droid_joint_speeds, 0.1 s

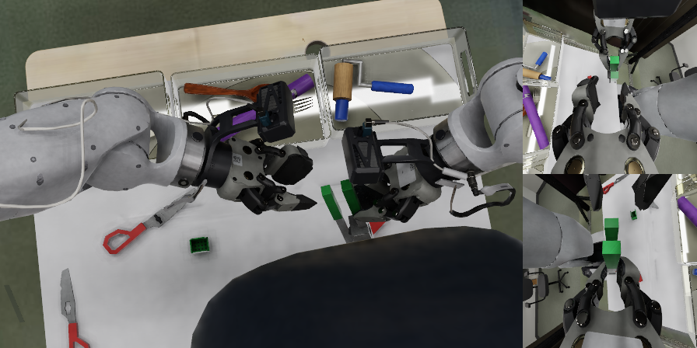R joints -5 -23 -12 -114 5 -38 45, 250 -109 281, -29 71 -64, 88 -7 -47, 17. L joints -18 -60 45 -101 -5 -39 6, 285 -36 320, -30 -85 -42, -88 8 47, 36. Camera 187 34 1117, 16 -2 -99, -15 -99 0

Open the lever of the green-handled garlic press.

[0.07, -0.06, -0.02, 0.00, 0.14, 0.10, 0.14, 1.00, -0.15, 0.00, 0.05, -0.13, -0.21, 0.09, -0.15, 0.70]
